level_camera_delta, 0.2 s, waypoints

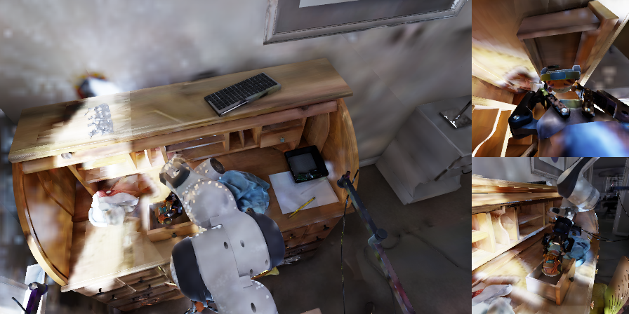R -274 1015 495, -64 77 -8, 11 -2 -99, 65. Camera 1334, 0 80 60, 100 -1 0

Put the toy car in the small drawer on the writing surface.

R503532502502499500460
